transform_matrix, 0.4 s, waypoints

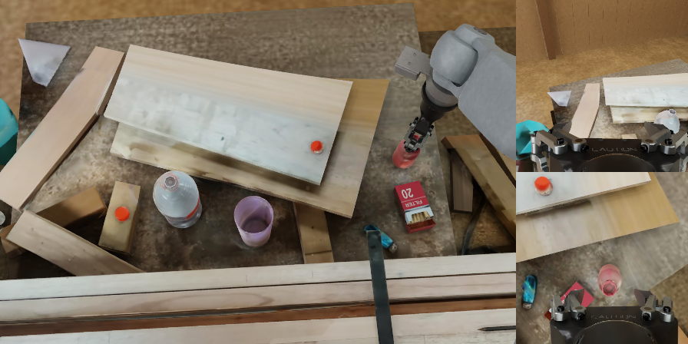R 595 -317 141, 0 0 -100, 82 -57 0, 73. L 413 446 389, 74 -31 -59, -38 -93 2, 101. Camera 111 25 1297, 35 -2 -94, -6 -100 0
right matrix: 0.572 0.820 0.003 0.595 0.820 -0.572 0.003 -0.317 0.004 0.000 -1.000 0.141; gripper: 0.073
left matrix: 0.555 -0.377 0.741 0.413 -0.209 -0.926 -0.314 0.446 0.805 0.020 -0.593 0.389; gripper: 0.101

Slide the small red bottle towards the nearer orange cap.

right matrix: 0.574 0.819 -0.001 0.597 0.819 -0.574 0.006 -0.317 0.005 -0.005 -1.000 0.082; gripper: 0.072
left matrix: 0.554 -0.416 0.721 0.415 -0.240 -0.909 -0.341 0.423 0.797 0.016 -0.603 0.381; gripper: 0.075
